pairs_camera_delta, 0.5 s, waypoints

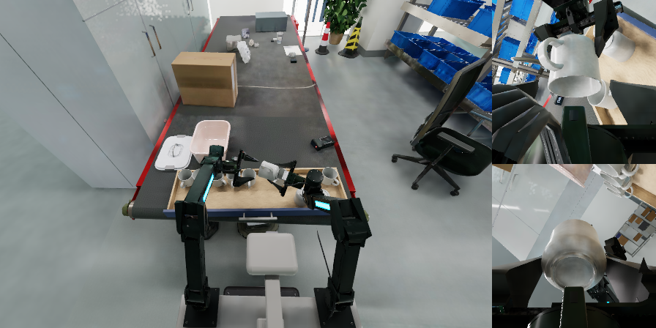R 125 41 895, -90 -33 28, -36 93 -6, 75. L 35 27 876, 95 9 30, -20 91 36, 85. Camera 959, -3 -64 -77

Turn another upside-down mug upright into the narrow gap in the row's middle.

R: position x=+0 y=+0 z=+0 rotation rx=+0.0 ry=+0.0 rz=+0.1 grip=-41 | L: position x=+51 y=+1 z=+32 rotation rx=+0.5 ry=-0.6 rz=-0.4 grip=+1
